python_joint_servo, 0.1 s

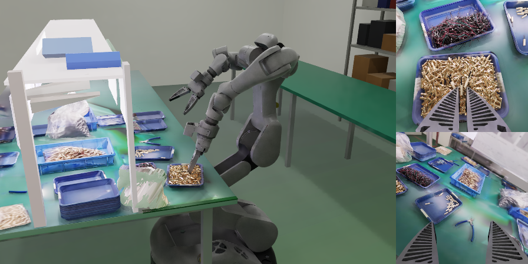R joints -139 -61 66 -168 114 -64 -55, 366 -260 216, 76 2 -64, 34 -86 37, 119. L joints -37 57 148 -134 -126 18 40, 436 155 44, 34 -15 -93, -40 -92 0, 14. Camera 948 1693 812, -32 -88 -34, -94 34 0
right.servo_j([-2.419, -1.068, 1.152, -2.933, 1.987, -1.120, -0.959])
right.gripper.move(0.119)
left.servo_j([-0.639, 0.997, 2.590, -2.332, -2.198, 0.315, 0.698])
left.gripper.move(0.014)

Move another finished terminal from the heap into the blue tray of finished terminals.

left.servo_j([-0.639, 0.997, 2.590, -2.331, -2.197, 0.315, 0.697])
